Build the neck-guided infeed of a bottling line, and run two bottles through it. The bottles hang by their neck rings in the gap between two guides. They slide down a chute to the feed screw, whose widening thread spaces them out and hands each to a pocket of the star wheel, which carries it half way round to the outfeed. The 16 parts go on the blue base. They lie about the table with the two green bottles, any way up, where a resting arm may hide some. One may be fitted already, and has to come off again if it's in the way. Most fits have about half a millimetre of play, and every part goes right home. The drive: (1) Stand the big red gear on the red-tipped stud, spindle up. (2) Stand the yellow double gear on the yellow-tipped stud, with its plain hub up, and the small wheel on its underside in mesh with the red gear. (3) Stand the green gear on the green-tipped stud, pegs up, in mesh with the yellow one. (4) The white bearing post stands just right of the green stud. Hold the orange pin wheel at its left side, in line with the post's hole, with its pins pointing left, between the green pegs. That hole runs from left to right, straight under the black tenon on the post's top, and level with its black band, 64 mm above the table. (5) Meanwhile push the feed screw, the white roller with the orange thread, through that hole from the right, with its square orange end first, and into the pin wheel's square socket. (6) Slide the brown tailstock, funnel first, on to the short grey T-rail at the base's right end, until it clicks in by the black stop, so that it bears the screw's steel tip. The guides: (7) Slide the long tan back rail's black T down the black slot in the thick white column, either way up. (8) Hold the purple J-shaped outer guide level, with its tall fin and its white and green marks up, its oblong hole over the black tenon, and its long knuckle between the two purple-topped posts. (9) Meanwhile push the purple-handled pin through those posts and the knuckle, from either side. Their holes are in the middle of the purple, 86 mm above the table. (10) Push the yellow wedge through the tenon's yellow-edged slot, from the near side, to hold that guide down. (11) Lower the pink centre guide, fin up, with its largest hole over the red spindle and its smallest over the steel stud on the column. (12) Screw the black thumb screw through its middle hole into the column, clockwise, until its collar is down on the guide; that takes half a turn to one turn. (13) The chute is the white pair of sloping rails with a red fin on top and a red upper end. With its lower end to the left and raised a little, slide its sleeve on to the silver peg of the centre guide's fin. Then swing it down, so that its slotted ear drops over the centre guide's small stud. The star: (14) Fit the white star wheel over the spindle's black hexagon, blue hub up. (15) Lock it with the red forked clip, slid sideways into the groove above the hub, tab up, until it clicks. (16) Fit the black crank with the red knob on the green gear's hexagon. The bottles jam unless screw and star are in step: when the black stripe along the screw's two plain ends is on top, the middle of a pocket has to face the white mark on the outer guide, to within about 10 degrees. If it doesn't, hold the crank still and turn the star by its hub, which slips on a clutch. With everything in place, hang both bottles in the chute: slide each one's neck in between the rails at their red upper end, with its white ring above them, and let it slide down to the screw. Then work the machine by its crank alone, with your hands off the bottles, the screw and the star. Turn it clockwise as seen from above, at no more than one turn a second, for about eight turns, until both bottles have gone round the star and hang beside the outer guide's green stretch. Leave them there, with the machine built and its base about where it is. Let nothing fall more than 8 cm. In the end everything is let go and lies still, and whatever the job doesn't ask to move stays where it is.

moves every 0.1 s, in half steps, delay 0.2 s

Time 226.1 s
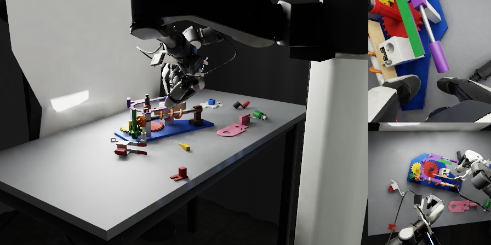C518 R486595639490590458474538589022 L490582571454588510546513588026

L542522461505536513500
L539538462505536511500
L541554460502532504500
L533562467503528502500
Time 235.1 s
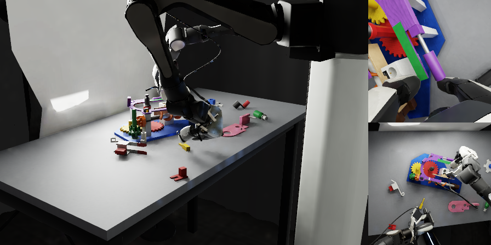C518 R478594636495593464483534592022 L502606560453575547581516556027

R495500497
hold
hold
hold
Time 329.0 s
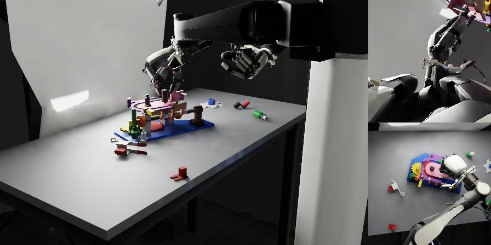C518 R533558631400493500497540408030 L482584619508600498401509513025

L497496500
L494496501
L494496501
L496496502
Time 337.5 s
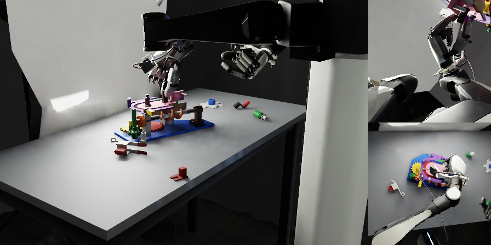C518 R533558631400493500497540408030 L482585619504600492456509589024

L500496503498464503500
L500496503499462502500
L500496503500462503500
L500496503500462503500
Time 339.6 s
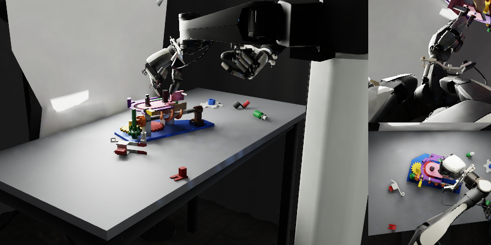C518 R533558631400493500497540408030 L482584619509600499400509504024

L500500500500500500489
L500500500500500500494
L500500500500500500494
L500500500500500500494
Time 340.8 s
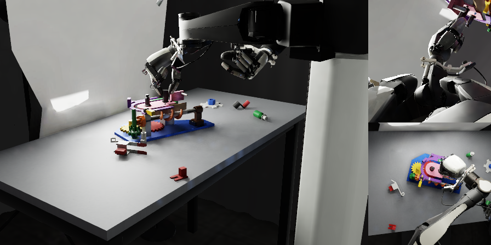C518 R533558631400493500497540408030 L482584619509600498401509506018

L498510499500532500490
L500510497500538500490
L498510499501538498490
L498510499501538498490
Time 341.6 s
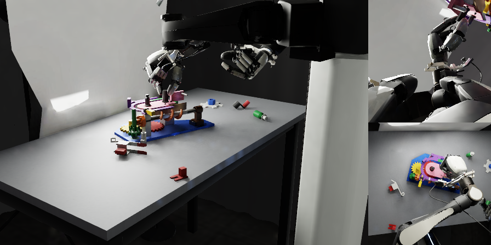C518 R533558631400493500497540408030 L482584619505600494414508550018

L502510497500538497490
L502508497500538497490
L504508498501538498505
L501508498501538498500
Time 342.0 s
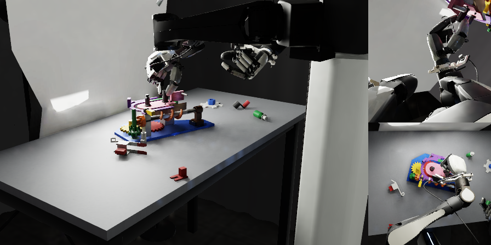C518 R533558631400493500497540408030 L481585619504600493429508570018

L502508497500538497500
L504508498501538496500
L506508499501538496500
L504508498501536496500
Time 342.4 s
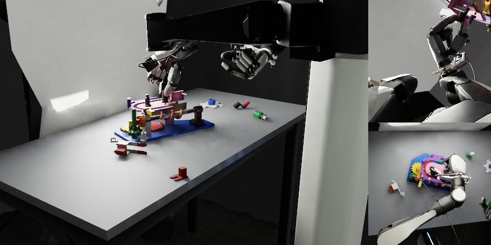C518 R533558631400493500497540408030 L481585619502600492450508586018

L503506500501536496500
L500506500501536496500
L503506500501534496500
L503506500502534494500
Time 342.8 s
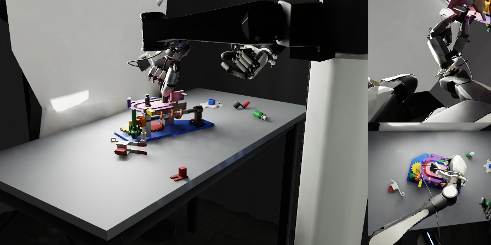C518 R533558631400493500497540408030 L481585619499600491475509596018

L506506499501520496500
L506506499500502493500
L503506500
L503506500
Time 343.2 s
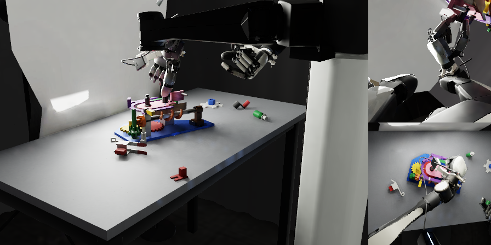C518 R533558631400493500497540408030 L481585619497600491493509599018

L500500500500500500500
hold
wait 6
L500500500500500500518
L500500500500500500518
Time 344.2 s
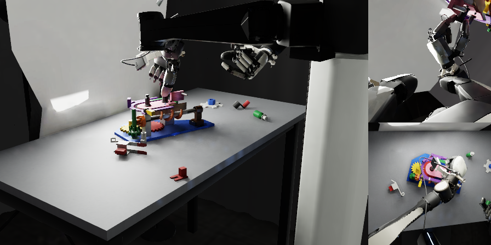C518 R533558631400493500497540408030 L481585619498600491493509599018

L500500500500500500509
L500500500500500500507
L500500500500500500506
L500500500500500500505
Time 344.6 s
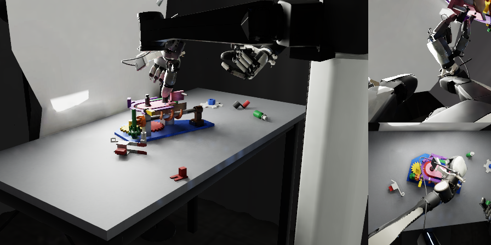C518 R533558631400493500497540408030 L481585619498600491493509599023

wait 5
L500476500
L502454501
L502432501500496500500
L498424499500492500500
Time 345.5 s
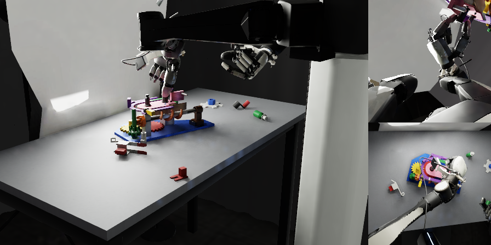C518 R533558631400493500497540408030 L481583619498600490493509599024

L490456469499486502500
L486488441499480502500
L477510425495480507500
L474514423495478507506
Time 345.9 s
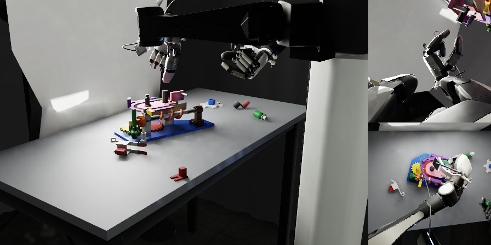C518 R533558631400493500497540408030 L482572617500600491486509599024

L478514423497476505506
L479514426495476507505
L477516425495476507505
L478516423497474505505
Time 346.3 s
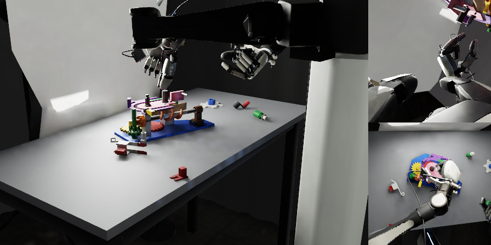C518 R533558631400493500497540408030 L479575603501599489470511595026

L481514430497476505505
L480514432494476505505
L480514427495472504505
L483514434497476505505
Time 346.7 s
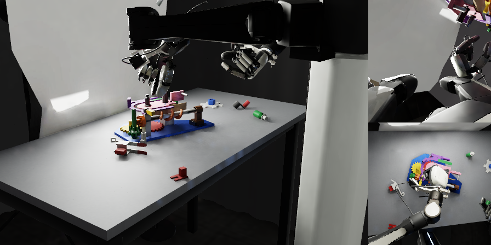C518 R533558631400493500497540408030 L475578589502599487453512587027

L480514432497476505505
L482514428495474504500
L481514430495476504500
L481514430497476505500
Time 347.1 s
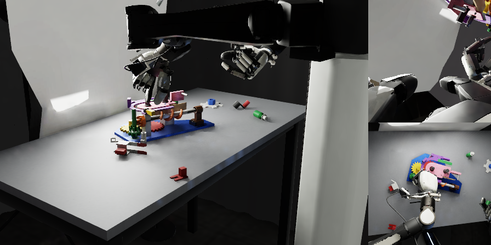C518 R533558631400493500497540408030 L473581577504599486438513577028

L482514426497476505500
L483512437495482504500
L485512445496484502500
L487514452499486502500
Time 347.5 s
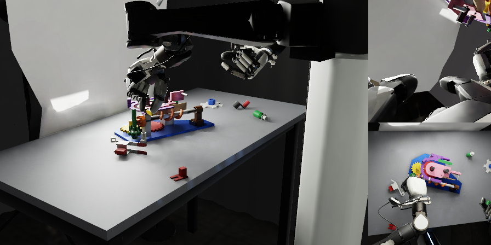C518 R533558631400493500497540408030 L470584564505599485426514566028

L491510464499490502500
L492516477498492503500
L495522487499494502500
L497520490
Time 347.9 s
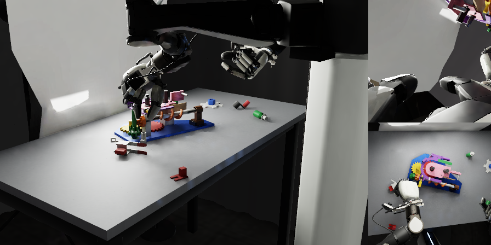C518 R533558631400493500497540408031 L468587556506599485420514559028

L496516495499496502500
L497516498
L500514497
L500512500
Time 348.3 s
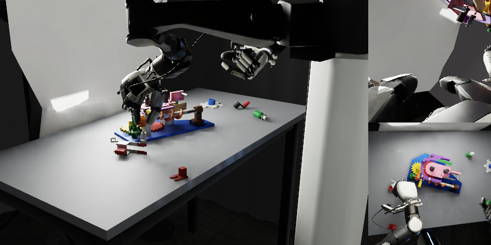C518 R533558631400493500497540408031 L468591555506599485418514556028

L499512502
L500512500
L498510499
L498506499
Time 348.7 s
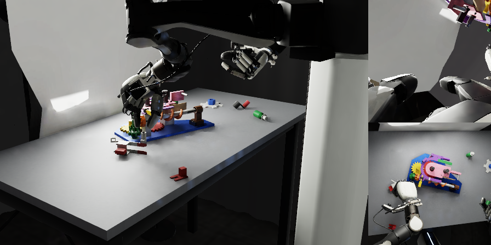C518 R533558631400493500497540408031 L468593555506599484418514556028

L497506500
hold
hold
hold
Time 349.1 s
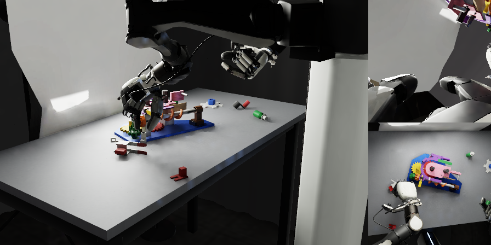C518 R533558631400493500497540408031 L468595555506599484418514556028

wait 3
L501512498
L504522498
L504520498
L503516500
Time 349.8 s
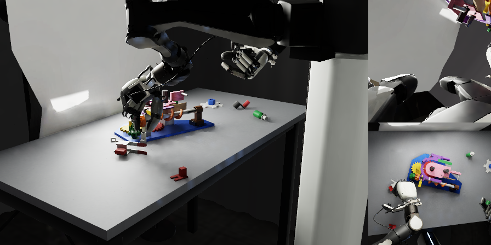C518 R533558631400493500497540408031 L468596555506599485418513556029

L500514500
L500512497
L501512498
L500512500
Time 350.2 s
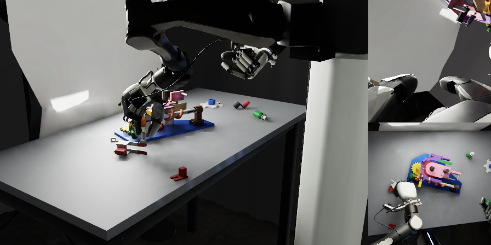C518 R533558631400493500497540408031 L468600554506599484418514556029

L500510500
L500508500
L501508498
L501506498
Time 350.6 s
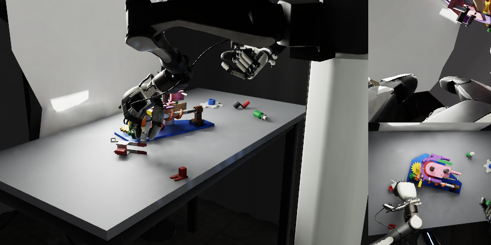C518 R533558631400493500497540408031 L468602554506599484418514556029

L500504500500500500469
L500502500500500500469
L500500500500500500483
L500500500500500500491
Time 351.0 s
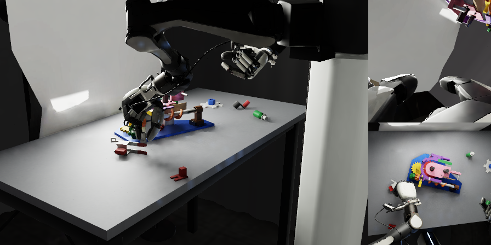C518 R533558631400493500497540408031 L468603554506599484418513556014

L500500500500500500491
L500500500500500500491
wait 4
L500476500
L500452497
L500432503503496495491
L500422503503492492491
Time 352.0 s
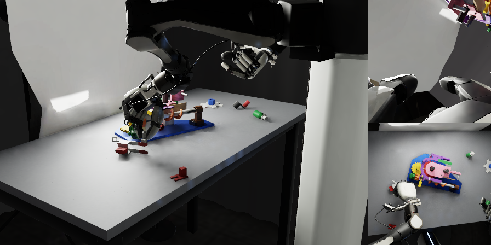C518 R533558631400493500497540408031 L469599554506598484419514556014

L500438503503492492491
L504440508505492489491
L506432512505492486491
L506422516506488485491
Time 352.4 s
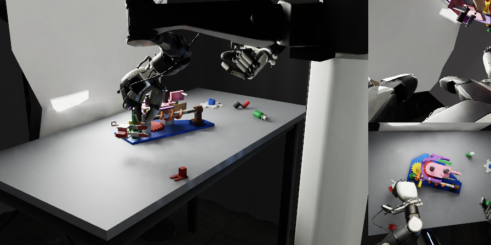C518 R533558631400493500497540408031 L469588555511598484418518554014

L503450510504492491491
R494504488491504499500 L505450511505492489491
R488506479481508499500 L511440513503492485491
R486508471477508498500 L509424521504490483491
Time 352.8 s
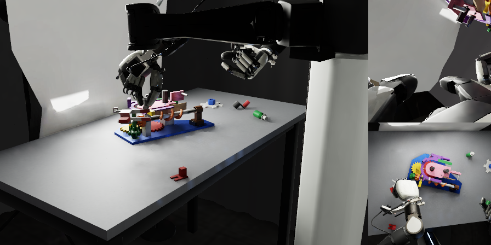C518 R533558632400493501496540408031 L471576557519597487417523551014

R492512473482504497500 L507450515503492490491
R493510475482504497500 L514454525504492488491
R490506476477506498500 L522446531503492482491
R490506473474508499500 L523434541504490481491
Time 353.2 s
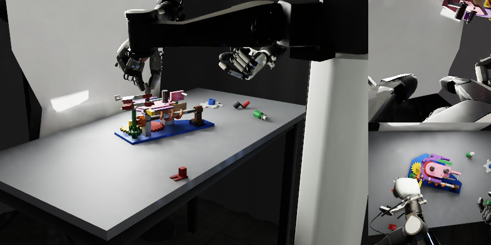C518 R530559629401493507491529405031 L472565559529595490417530546014

R493506478482504497500 L514456529504494488491
R495508479482504497500 L519468535504494488491
R492504480480508501500 L530470548502492484491
R492506477476508500500 L536464560503490482491
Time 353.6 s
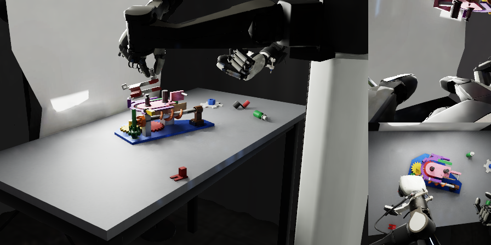C518 R529559626401496514486517402031 L476556565539592493418538543014

R495508479482504497500 L526474543504496488491
R494506481482504497496 L526484543502494487491
R491504481478508499500 L532490552500490483491
R491506479474510499500 L538490564501490481491
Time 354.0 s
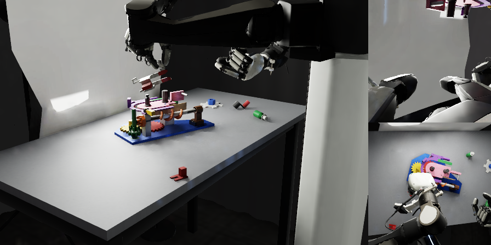C518 R527560623402498519481505402031 L481551574548587497420546539014

R497508480482504497500 L530492544501496488491
R497506480484504498500 L527496541501498488491
R494504481480506498500 L532498552502494484491
R493504478475508497500 L538500564503492482491
